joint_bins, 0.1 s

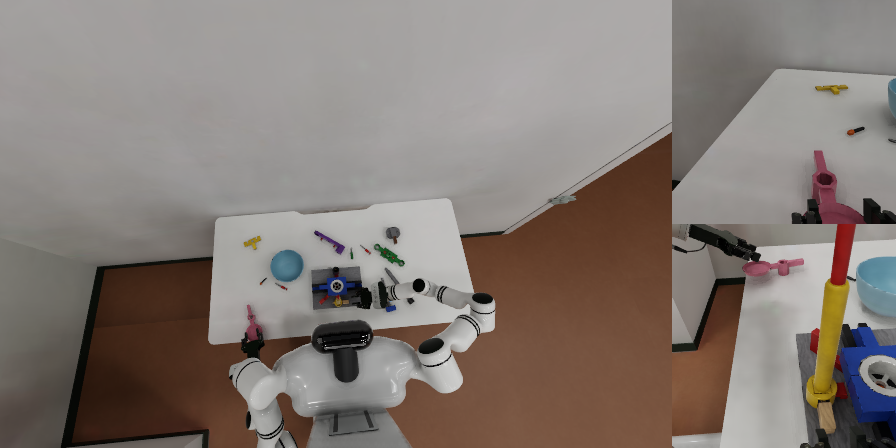R joints 28 76 23 87 -52 28 -95, 222 -74 88, 1 71 -70, 100 -1 0, 22. L joints 65 -122 96 73 -148 -45 141, 126 372 68, 84 20 -50, 23 -97 0, 42. Camera 74 11 1396, 36 -2 -93, -10 -100 -1

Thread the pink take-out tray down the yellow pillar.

128 128 128 128 128 128 128 95 119 126 126 124 128 133 128 190
